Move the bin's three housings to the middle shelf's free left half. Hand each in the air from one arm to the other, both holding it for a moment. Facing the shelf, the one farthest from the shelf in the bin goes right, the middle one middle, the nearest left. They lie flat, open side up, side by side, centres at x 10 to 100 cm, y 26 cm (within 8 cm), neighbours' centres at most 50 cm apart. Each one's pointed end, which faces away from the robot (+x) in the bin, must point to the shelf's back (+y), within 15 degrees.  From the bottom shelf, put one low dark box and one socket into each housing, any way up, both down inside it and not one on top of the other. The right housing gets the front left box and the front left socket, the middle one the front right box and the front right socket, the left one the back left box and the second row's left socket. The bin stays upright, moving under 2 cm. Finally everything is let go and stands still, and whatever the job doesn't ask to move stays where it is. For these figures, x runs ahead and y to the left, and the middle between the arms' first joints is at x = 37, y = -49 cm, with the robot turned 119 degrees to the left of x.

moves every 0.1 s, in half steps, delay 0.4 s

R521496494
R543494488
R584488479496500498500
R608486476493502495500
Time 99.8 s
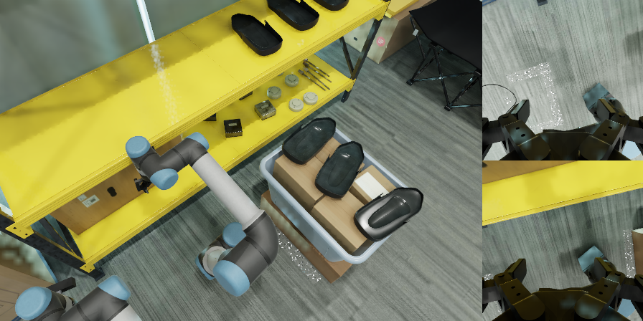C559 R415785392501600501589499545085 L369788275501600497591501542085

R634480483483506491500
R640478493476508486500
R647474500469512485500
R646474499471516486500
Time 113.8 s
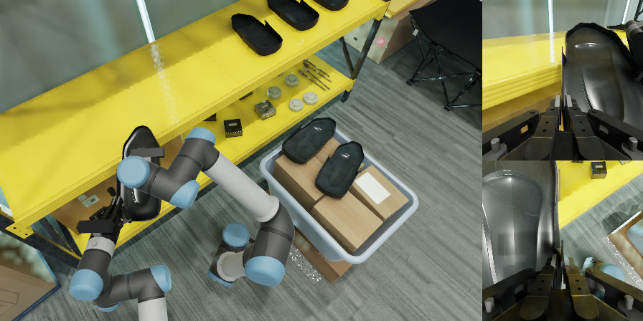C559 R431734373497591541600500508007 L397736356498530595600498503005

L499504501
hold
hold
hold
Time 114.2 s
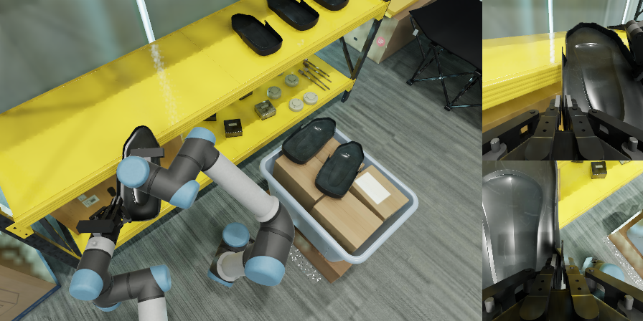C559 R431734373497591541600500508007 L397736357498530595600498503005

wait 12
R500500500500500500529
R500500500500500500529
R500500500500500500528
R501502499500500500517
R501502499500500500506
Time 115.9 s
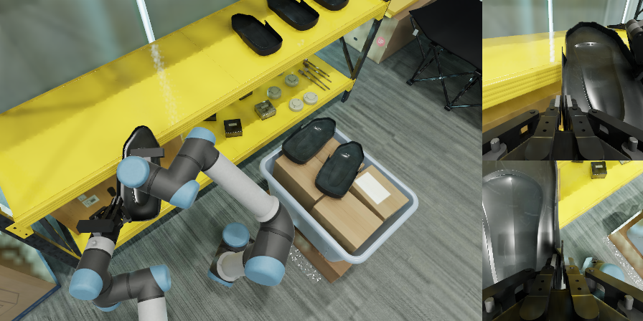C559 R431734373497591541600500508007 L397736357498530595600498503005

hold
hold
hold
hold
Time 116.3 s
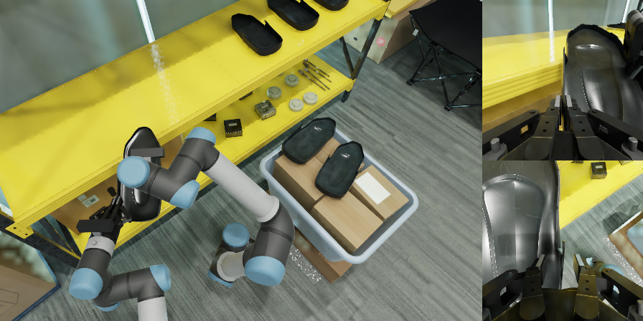C559 R431733373497591541600500508035 L397737357498531595600498503005

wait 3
R499480490
R501458480
R525436485505498490500
R551432499512494481500
R589450535520488463500
R612472560524484453500
R626488580522492441500
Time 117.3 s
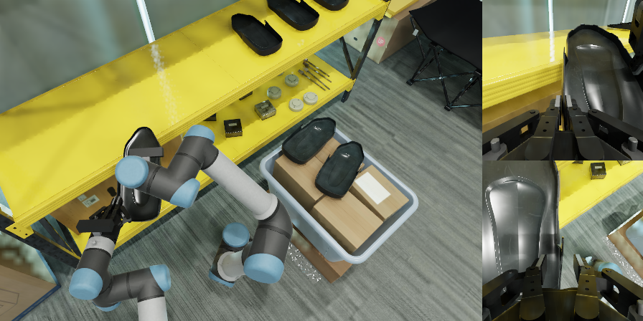C559 R432728371498591541600499508035 L397737357498530595600498503005

R626488580519500438500
R620488580511512438500
R619490578505516438500
R615490574492524442500
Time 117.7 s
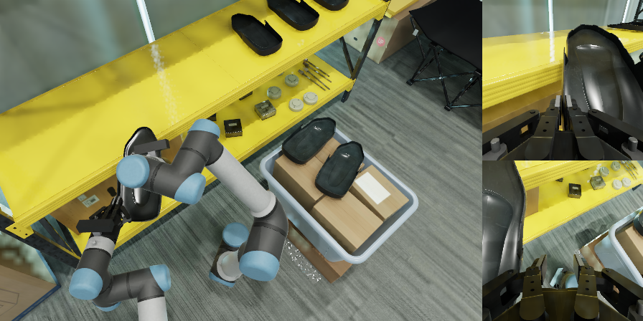C559 R447721377515584552596475513035 L397737357498530595600498503005

R611492569485528446500
R604494559472532452500
R598496553468534456500
R593498545456532464510
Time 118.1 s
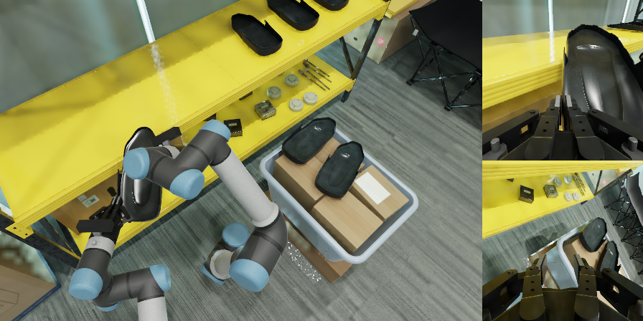C559 R472719393553566553577436504035 L397737357498530595600498503005

R588498542453532470510
R584500534447532481509
R581502531447534489500
R580506524449538504500
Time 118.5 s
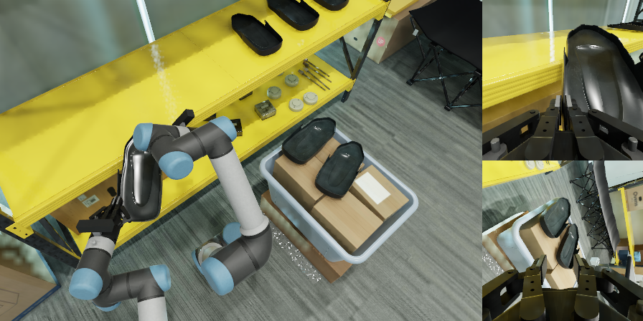C559 R490718403579555528557418505036 L397737357498530595600498503005

R578508520451540512500
R573512514462544524500 L502496520497494500495
R569514510469546531500 L504492540496490498495
R568520505483550538500 L508482577492480497495
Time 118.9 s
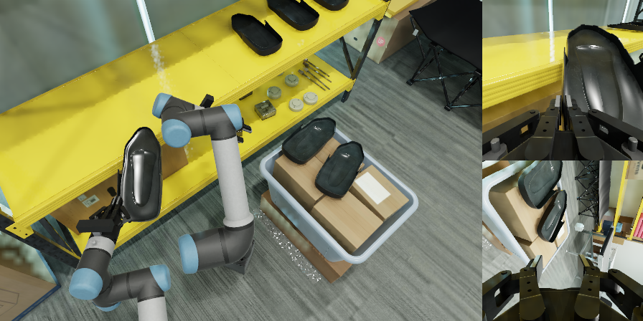C559 R505719409585552492553418521045 L397737357498530595600498503005

R569524504490552539500 L510474599489474497495
R574530500503552538500 L514466624486468497495
R576532500511552536500 L515466631486466497495
R588540498523550533500 L516466638485464495495
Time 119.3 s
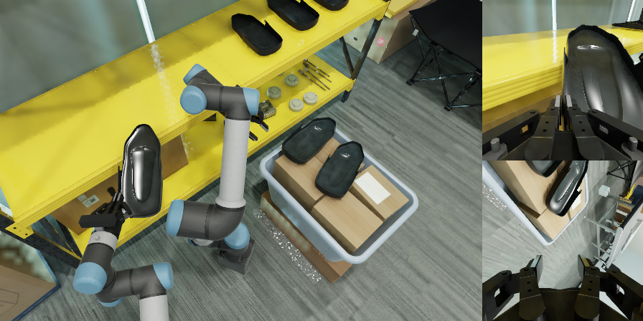C559 R517721411567561458572434519045 L397736363493533594600498509005

R595544497529548531500 L517466637485464495495
R609550494536544527500 L517464637483464497495
R618554492542542524500 L516464635485466495495
R632558490546536517500 L509470636485466495495
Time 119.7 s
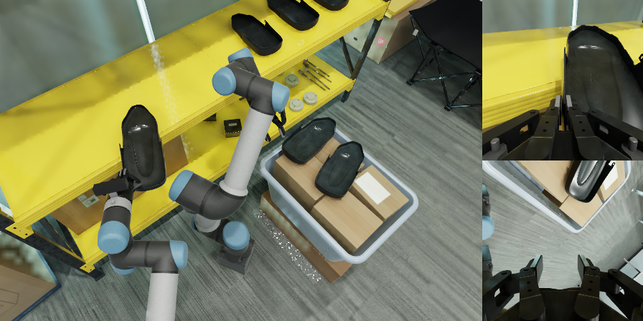C559 R531727410535576445587453489045 L399730386474542587595497530005

R636560485549532512500 L500478639486468494495
R639558483547524503500 L484496630486476494495
R638556481547518500500 L470510623488482492495
R639554480544512495500 L462520598489488494495
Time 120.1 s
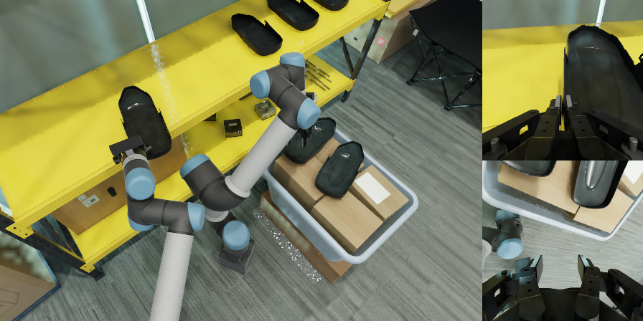C559 R549736409511590457587471460045 L401725407459550576588499548005

R640552477544508492500 L464520582492490494495
R638552476540504487500 L474524554494494497495
R635548476537500484500 L479530539
R620544479530500486500 L488532522
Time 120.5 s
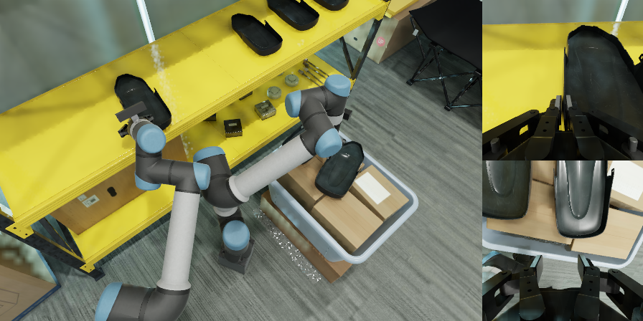C559 R577748406503599488580490441045 L397725432451559564579500561005

R604536483526498487500 L488532517
R576528487519498491500 L495522510
R557520488514498492500 L497512506
R529512493506500497500 L501504501499500499530
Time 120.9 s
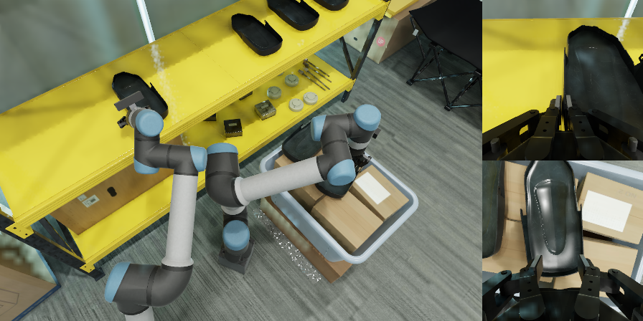C559 R601756402512599512578498438045 L393730440450561561578501563005

R514506495 L501504501499500499530
R504504499 L501504501499500499529
R504502499 L500502503500500500516
hold
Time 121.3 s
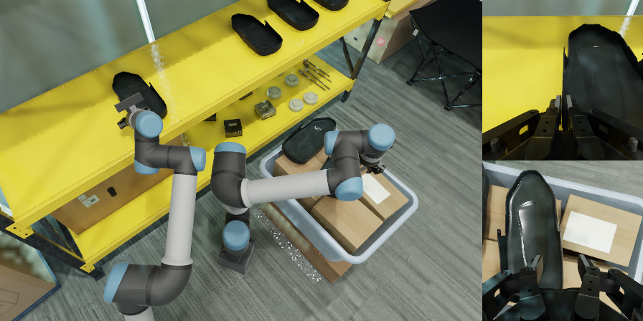C559 R612760400517596522579500439045 L392732441450561561577500563006

hold
hold
hold
hold
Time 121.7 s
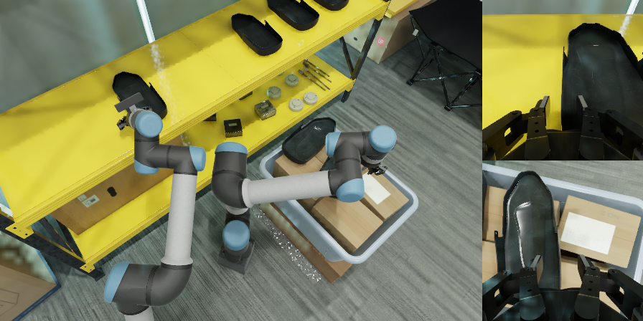C559 R612760400517596521579500439045 L392733441450561561577500563035

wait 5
L509488489
L518478478
L531460457
L536450445
L531448428
L522452417
L507464417
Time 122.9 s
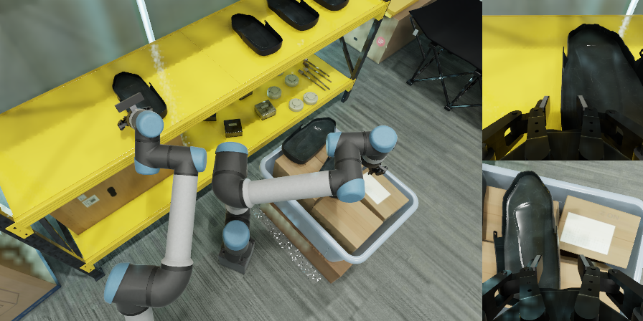C559 R612760400517596521579500439045 L394731439450562561577500563035

L500470424
L495482442
L498486453
L501492475
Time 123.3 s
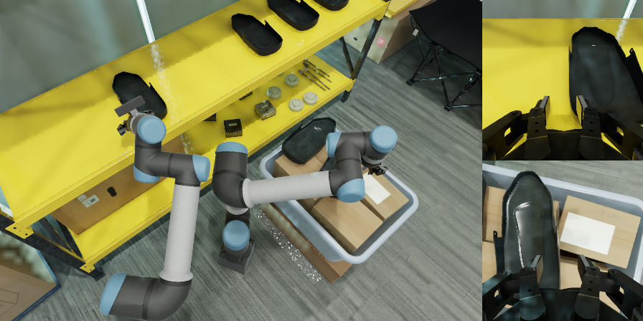C559 R612760400517596521579500439045 L398722425450562561577500563035

L502494487
L502496496
L503498497
L503498497
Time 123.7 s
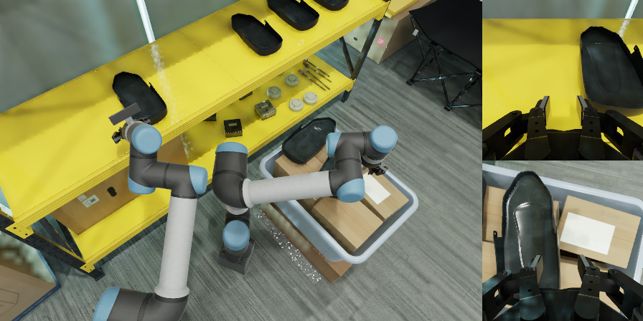C559 R612760400517596521579500439045 L397719417450562561577500563035

L503498497
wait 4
R501522504497498503500
R502544509493496507500
R504580516485494511500
R505600520482492513500
R504602519484492512500
R502590514488494511500
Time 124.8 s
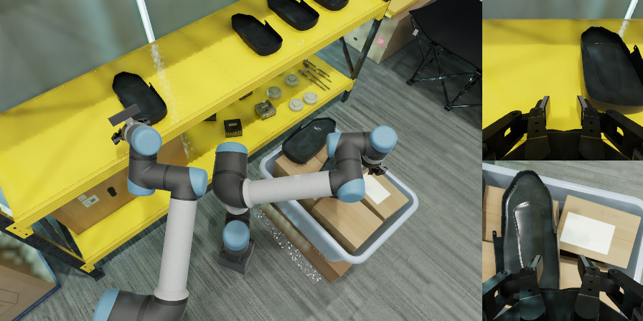C559 R613763401515597520580500439045 L398719416450561561577500563035

R500576508494496505500
R498572507
R497560506
R496550504
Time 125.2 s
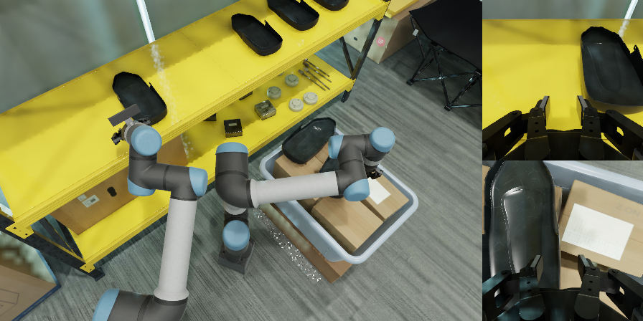C559 R614778403508599511582500443045 L398719416450561561577500563035

R494528503
R494512503
R496500501500500500460
R496500501500500500460
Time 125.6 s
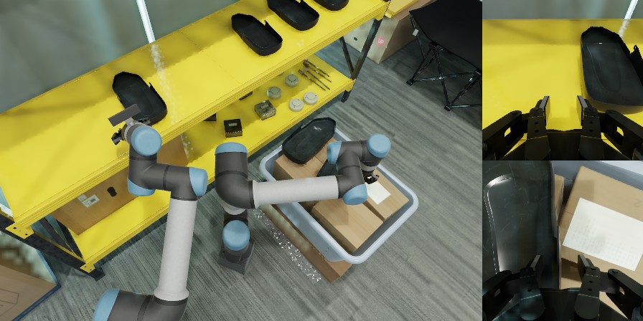C559 R614791404506599510583500444045 L398719416450561561577500563035

R496500501500500500460
R496500501500500500472
R499500501500500500485
R499500501499500501492
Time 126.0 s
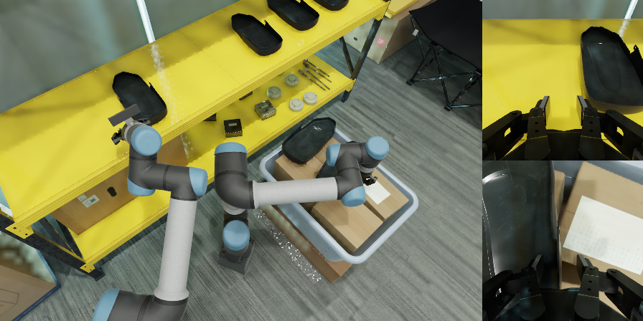C559 R614793404506599510583500444028 L398719416450561561577500563035

R499500501499500501492
R499500501500500500492
hold
hold
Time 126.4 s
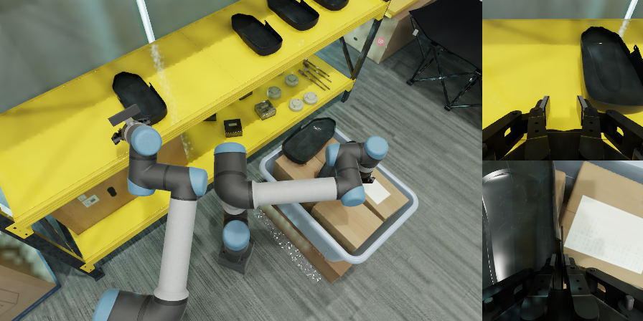C559 R614792404507599510583500444008 L398719416450561561577500563035

hold
hold
hold
hold
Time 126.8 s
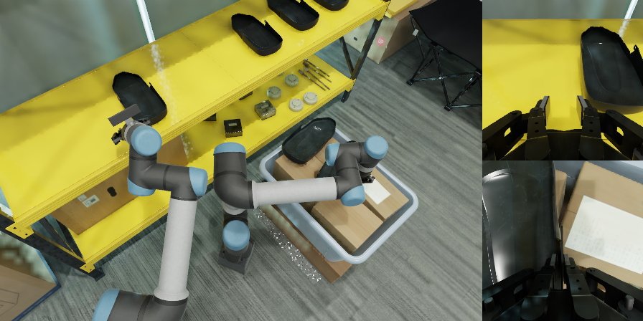C559 R614792404507599510583500444008 L398719416450561561577500563035

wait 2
R501478499
R500454500
R483418502
R463398504500500500494
R425394510500504500494
R397402516501510501494
R370424519500516503494
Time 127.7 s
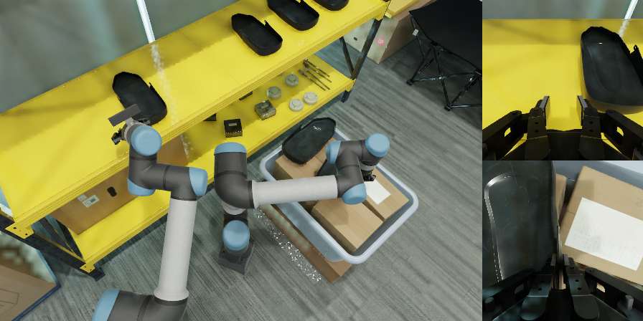C559 R613786404506599510583500444007 L398719416450561561577500563035

R363436517500518503494
R356448516497516500494 L501502477499506499500
R355450514496516498494 L502504455499512496500
R354452513492514497494 L503508418500522494500
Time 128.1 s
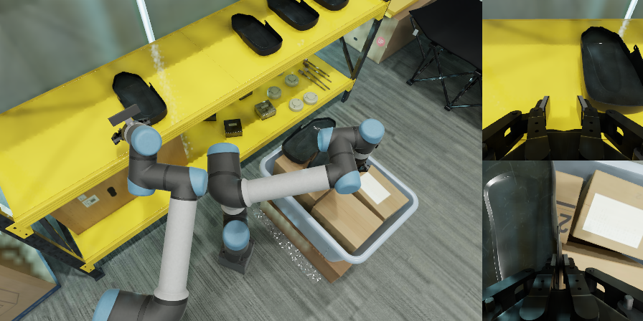C559 R597769407505599510579502439006 L398719416450561561577500563035

R354452510489516494494 L502508400502528493500
R354454507488512490494 L503510383503532494500
R354456504485512487494 L503508383505532493500
R354458499485508484494 L503510383507530496500
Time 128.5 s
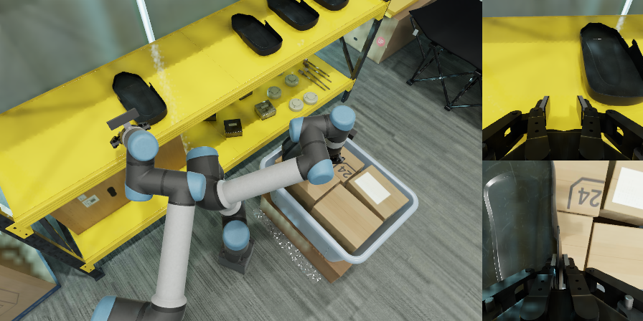C559 R571760409505600506573500431006 L398720410455563564581499558035

R354458496484506480494 L502510381511528498500
R355458490487500474494 L502510381514526501500
R353458489487498471494 L502510381514526501500
R359462483491492470494 L500508383514524503500
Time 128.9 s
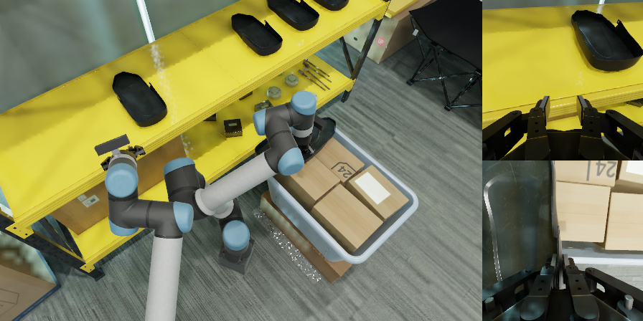C559 R545752411512599496567489427006 L399722388472563573591494540035

R363462482496488469494 L499510381517524506500
R372466477503482470494 L499508381519520509500
R377466473507480472494 L499510381519518509500
R382472467512474478494 L499508392519514509500
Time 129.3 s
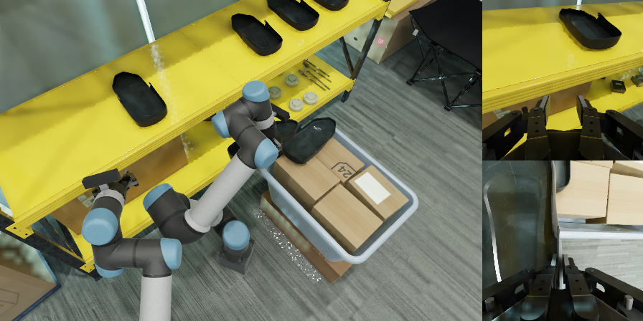C559 R518745409528595488564472429006 L400724367484556581597492524035

R384472466518472481494 L497508405518512511500
R384476463524468491494 L497504429514508509500
R381476460530466497494 L498502448510504507500
R376480448531458510494 L498500474
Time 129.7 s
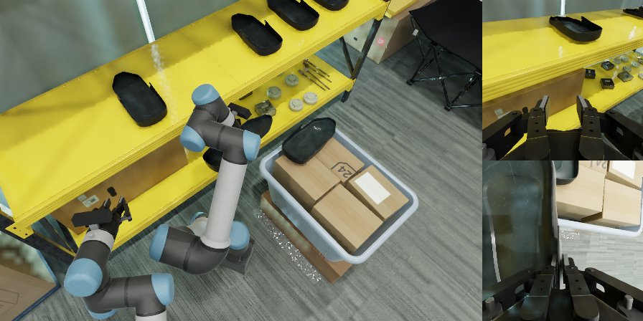C559 R496740404546589495567462436006 L400725345492545589599496512035

R369480441529454517495 L499500490
R370484433522448526495
R370486430516446529495
R376492424507444529495
